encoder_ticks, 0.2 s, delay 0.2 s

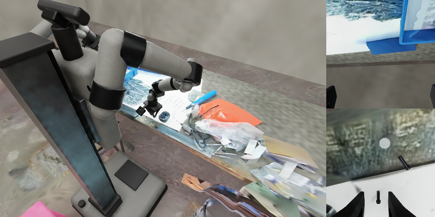R joints -59 30 -98 -96 -40 -4 -53, 308 -44 12, -1 -1 -100, 21 98 -1, 23. L joints 51 78 114 -141 18 -68 -87, 276 249 362, 57 1 -82, 1 100 2, 89. Camera -274 -513 775, 60 41 -69, 57 -82 0
1372,2390,930,960,1599,2004,1443,23,2633,2938,3343,442,2253,1272,1055,89

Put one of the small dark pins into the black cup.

1371,2394,928,952,1598,2015,1448,4,2633,2938,3343,442,2253,1272,1055,89
